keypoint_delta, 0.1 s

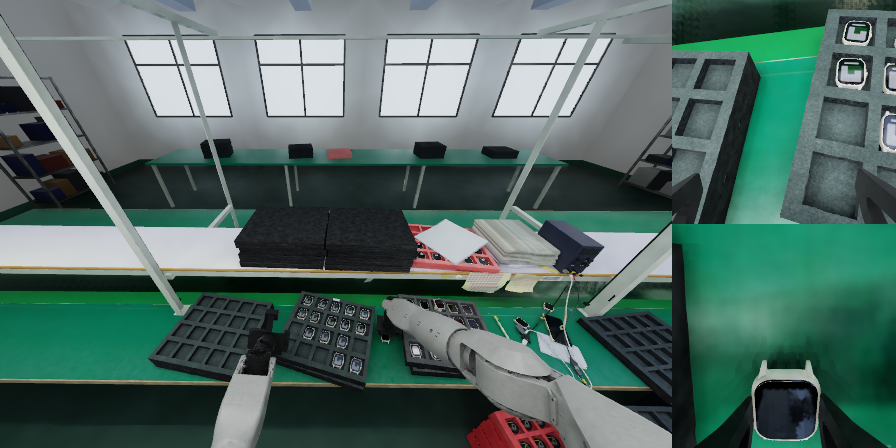R 220 930 522, -1 100 7, 99 2 -16, 38. L -235 764 437, -10 64 76, 99 16 0, 89. Base. Camera 955, 0 55 84, 100 0 0

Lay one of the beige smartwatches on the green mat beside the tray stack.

R499501500481499502518500496 L500500500 B500500500
